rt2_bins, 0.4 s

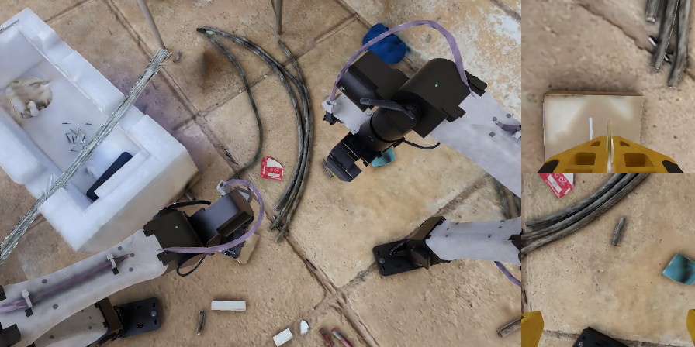R 210 -223 211, 14 9 -99, 53 -85 0, 94. L 129 49 85, 16 -30 -94, -57 -81 16, 1. Camera -3 -1 796, 33 -4 -94, -21 -98 -3

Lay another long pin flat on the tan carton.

0 128 128 128 128 128 128 1 122 124 112 127 128 121 255
